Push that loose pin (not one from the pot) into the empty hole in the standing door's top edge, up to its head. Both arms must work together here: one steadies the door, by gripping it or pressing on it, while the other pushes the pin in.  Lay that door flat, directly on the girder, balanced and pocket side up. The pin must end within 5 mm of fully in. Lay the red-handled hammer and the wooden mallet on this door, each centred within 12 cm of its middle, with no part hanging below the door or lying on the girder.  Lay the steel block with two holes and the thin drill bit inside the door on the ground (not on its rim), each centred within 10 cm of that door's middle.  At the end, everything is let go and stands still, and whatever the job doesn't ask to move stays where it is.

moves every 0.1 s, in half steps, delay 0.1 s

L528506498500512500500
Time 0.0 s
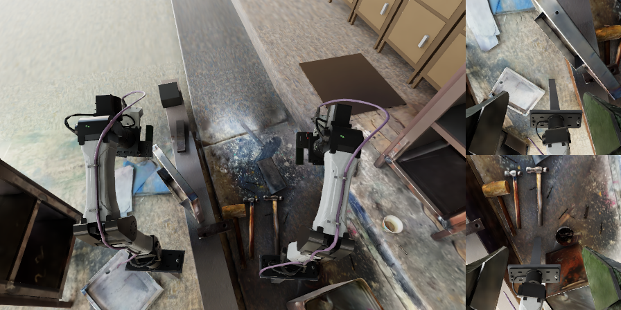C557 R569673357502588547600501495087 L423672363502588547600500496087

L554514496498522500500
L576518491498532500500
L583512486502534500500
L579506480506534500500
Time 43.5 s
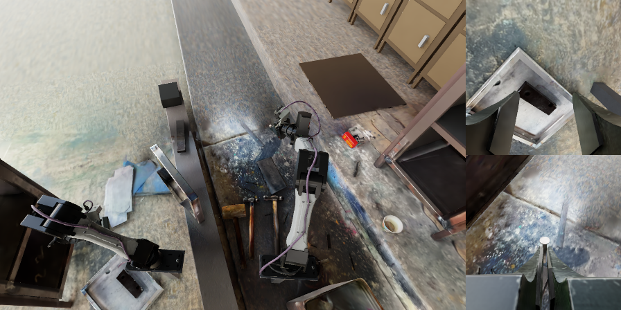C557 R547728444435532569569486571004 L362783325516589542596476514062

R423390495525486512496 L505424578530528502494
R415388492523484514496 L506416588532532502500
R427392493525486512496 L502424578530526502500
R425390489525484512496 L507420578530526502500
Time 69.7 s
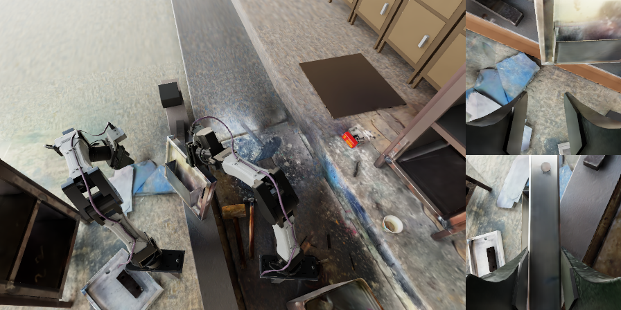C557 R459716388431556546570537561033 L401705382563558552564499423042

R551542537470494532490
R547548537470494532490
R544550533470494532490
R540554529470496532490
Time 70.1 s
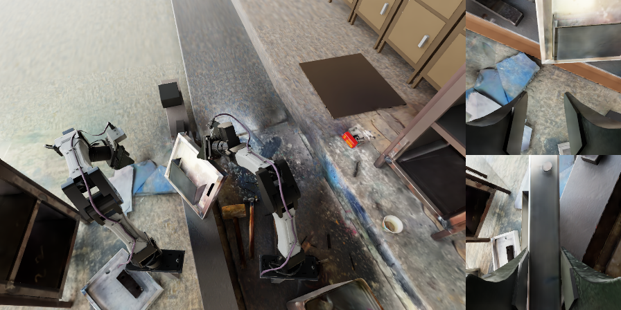C557 R470723399420548536560560553033 L401705382563558552564499423042

R536556528470496530490
R530556524470498528490
R528556524472498528490
R522554521472498526490
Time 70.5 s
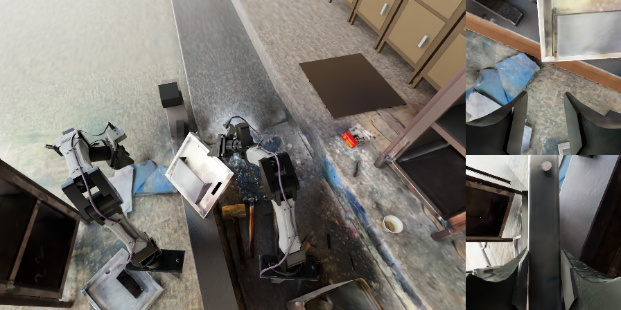C557 R478731405413539530549575544033 L401705382563558552564499423042

R517554519474498526490
R513552515474498524490
R509550511475498522490
R505548510475498522490
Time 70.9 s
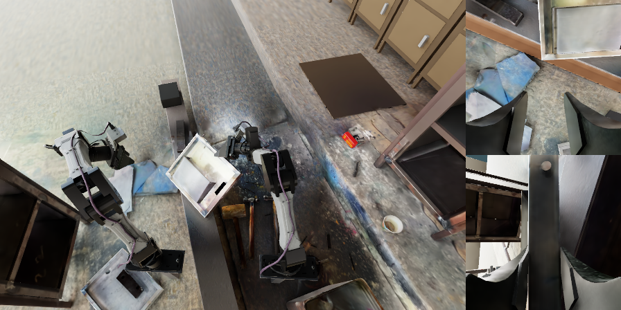C557 R484741410408530525537587533033 L401705382563558552564499423042

R503548508477498520490
R500546506477498520490
R496544504477498520490
R494542502479500518490
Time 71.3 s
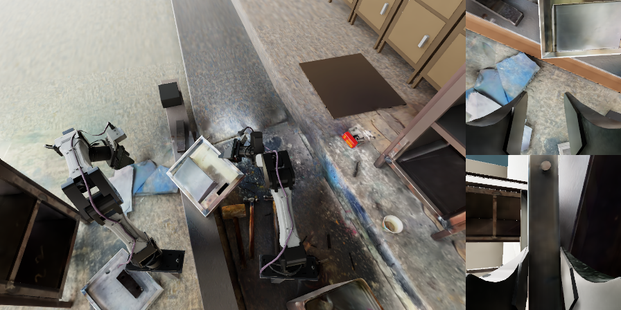C557 R488751414405521523526594523033 L401705382563558552564499423042

R492540503479500518490
R490538501481498517490
R488536501481498517490
R486534499481498517490
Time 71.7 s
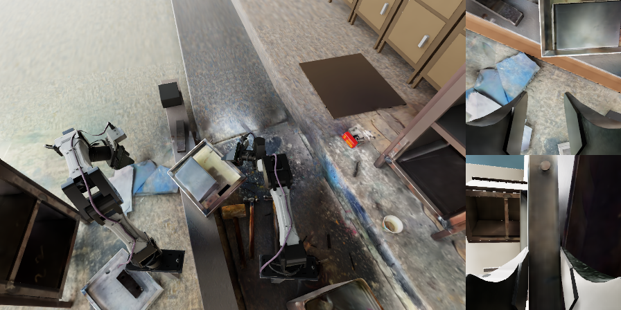C557 R490759415403514521517598513033 L401705382563558552564499423042

R484532497481498517490
R477528492481498515490
R471524488483498513490
R456514475487498509490
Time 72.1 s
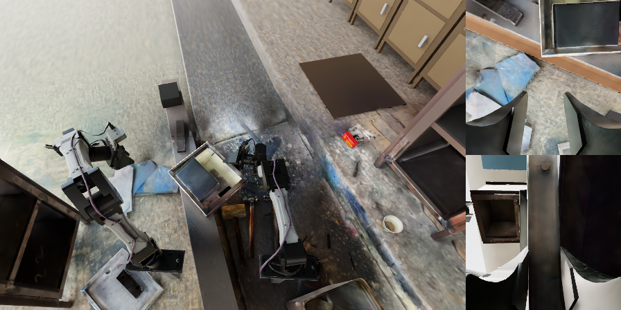C557 R491767416403507521508600504033 L401705382563558552564499423042

R443506466488498507490
R429498455492496507490
R416496444492496505490
R409496434492494505490
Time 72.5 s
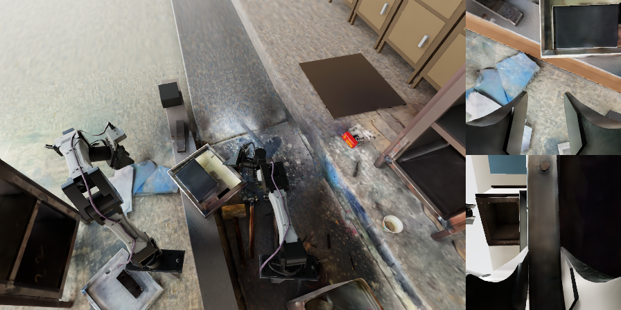C557 R490770414403505523505600501033 L401705382563558552564499423042

R413490434494492504490
R426484447496492504490
R432486449496490502490
R434486449494490502490
